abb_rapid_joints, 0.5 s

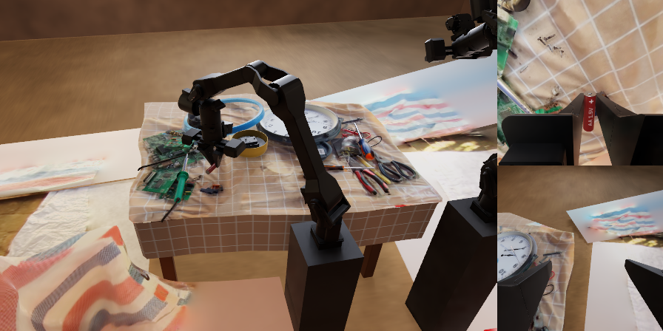R joints 0 69 75 -43 1 0, 353 -231 309, 80 -1 -60, -1 -100 1, 86. L joints 37 121 93 -64 0 77, 311 467 50, -2 -2 -100, -64 -77 3, 10. Camera -580 542 677, 80 -16 -58, -20 -98 0
T_ROB_R: MoveAbsJ [0.0,69.0,75.0,-43.2,0.8,0.0], vmax, fine, tool0;
T_ROB_R: g_MoveTo 86.0;
T_ROB_L: MoveAbsJ [37.1,120.5,93.0,-64.3,-0.1,76.7], vmax, fine, tool0;
T_ROB_L: g_MoveTo 10.2;

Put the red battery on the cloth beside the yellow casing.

T_ROB_L: MoveAbsJ [35.5,119.5,93.4,-65.5,0.0,73.7], vmax, fine, tool0;
T_ROB_L: g_MoveTo 3.9;
